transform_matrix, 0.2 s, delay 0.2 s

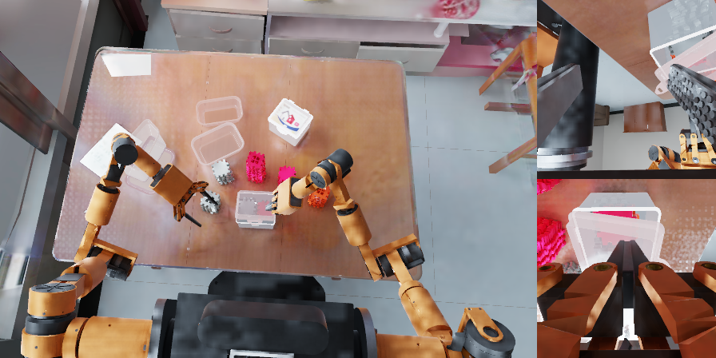R 361 3 151, -1 34 -94, -100 -1 1, 0. L 326 186 166, -37 -60 -71, 85 -53 1, 69. Camera 68 -2 1376, 30 1 -95, 6 -100 1
right matrix: 0.006 -1.000 -0.013 0.361 -0.939 -0.010 0.344 0.003 -0.344 0.011 -0.939 0.151; gripper: 0.000
left matrix: 0.376 0.849 -0.371 0.326 0.597 -0.528 -0.604 0.186 -0.709 0.006 -0.706 0.166; gripper: 0.069

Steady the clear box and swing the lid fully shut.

right matrix: 0.004 -1.000 -0.007 0.351 -0.940 -0.006 0.342 0.002 -0.342 0.005 -0.940 0.128
left matrix: 0.393 0.834 -0.387 0.327 0.592 -0.551 -0.588 0.189 -0.704 0.002 -0.710 0.170; gripper: 0.072
